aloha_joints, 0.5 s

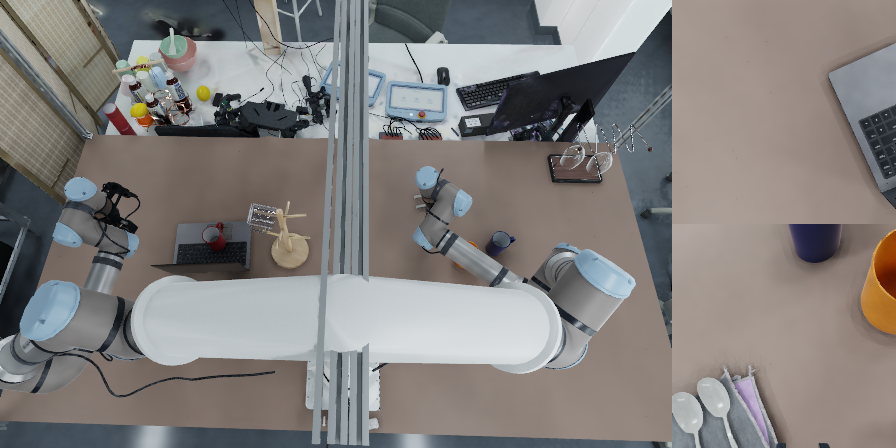R joints 49 -58 93 -104 107 158, 578 -364 116, 6 -32 -95, -92 35 -17, 25. L joints -87 -81 -107 -90 -132 12, 437 788 237, 4 6 -100, -33 -94 -7, 88. Camera -171 -4 1634, 41 2 -91, 2 -100 -1
[-1.513, -1.405, -1.863, -1.567, -2.312, 0.211, 1.00, 0.851, -1.021, 1.623, -1.822, 1.862, 2.762, 0.28]

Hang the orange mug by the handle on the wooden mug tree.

[-1.513, -1.405, -1.863, -1.567, -2.312, 0.211, 1.00, 0.810, -1.693, 2.083, -1.139, 1.976, 3.507, 0.36]
